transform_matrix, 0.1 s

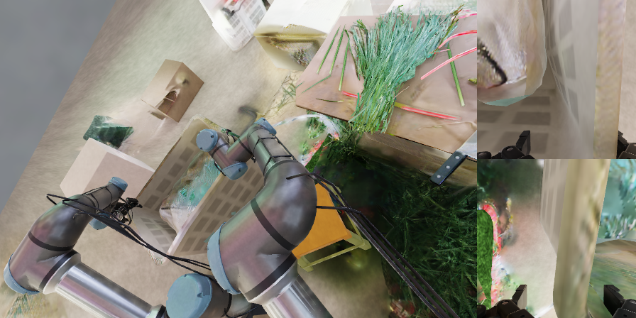R 559 445 325, 34 20 -92, 34 88 32, 87. L 184 1042 341, 6 12 -99, -90 44 0, 88. Camera 158 -208 1134, 31 61 -73, 24 -79 -56
right matrix: -0.873 0.345 0.345 0.559 0.427 0.883 0.197 0.445 -0.236 0.319 -0.918 0.325; gripper: 0.087
left matrix: -0.439 -0.897 0.060 0.184 -0.889 0.443 0.121 1.042 -0.135 -0.001 -0.991 0.341; gripper: 0.088

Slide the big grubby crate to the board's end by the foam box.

right matrix: -0.872 0.347 0.346 0.581 0.427 0.884 0.190 0.433 -0.240 0.313 -0.919 0.325
left matrix: -0.433 -0.899 0.060 0.199 -0.891 0.437 0.121 1.032 -0.135 -0.001 -0.991 0.343; gripper: 0.087
